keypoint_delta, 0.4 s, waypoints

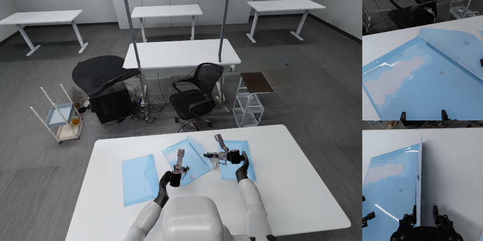R 165 1115 741, -58 64 51, 81 37 46, 31. L -21 1142 659, 13 69 71, 98 0 -18, 71. Camera 1161, -2 71 70, 100 2 0

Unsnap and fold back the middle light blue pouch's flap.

R498499501503500501496497498 L499506498498504496498504496
